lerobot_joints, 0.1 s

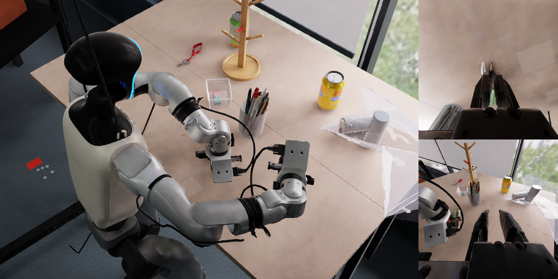R joints -26 -95 26 17 84 0 56, 325 -250 201, 66 68 -31, 72 -70 -1, 19. L joints -99 -6 -94 28 -27 54 -57, 239 -91 25, 2 0 -100, -88 48 -1, 7. Camera -222 -687 1069, 37 52 -77, 81 -58 0
{"right_j1.pos": -25.9, "right_j2.pos": -94.9, "right_j3.pos": 25.5, "right_j4.pos": 16.9, "right_j5.pos": 84.1, "right_j6.pos": -0.1, "right_j7.pos": 56.5, "right_grip.pos": 23, "left_j1.pos": -98.9, "left_j2.pos": -5.6, "left_j3.pos": -94.4, "left_j4.pos": 28.0, "left_j5.pos": -26.7, "left_j6.pos": 53.7, "left_j7.pos": -57.2, "left_grip.pos": 8}

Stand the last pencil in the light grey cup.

{"right_j1.pos": -25.9, "right_j2.pos": -94.9, "right_j3.pos": 25.5, "right_j4.pos": 16.9, "right_j5.pos": 84.1, "right_j6.pos": -0.1, "right_j7.pos": 56.5, "right_grip.pos": 24, "left_j1.pos": -102.5, "left_j2.pos": 2.1, "left_j3.pos": -88.6, "left_j4.pos": 17.5, "left_j5.pos": -30.1, "left_j6.pos": 59.5, "left_j7.pos": -56.6, "left_grip.pos": 0}
